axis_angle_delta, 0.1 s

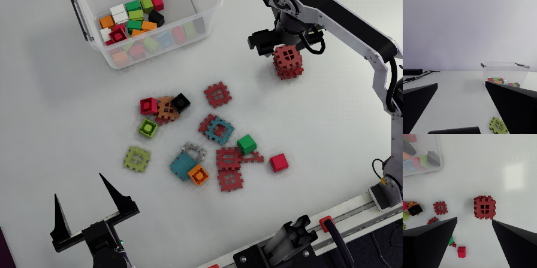R 356 -187 137, 1 3 -100, -14 -99 -3, 63. L 239 304 196, 100 5 -7, 5 -100 -2, 88. Camera -57 186 1381, 24 -11 -96, -41 -91 0

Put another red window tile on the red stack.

right position: 0.2 1.2 -0.7; rotation: -0.33 0.22 0.92 1.1; gripper: 6.3
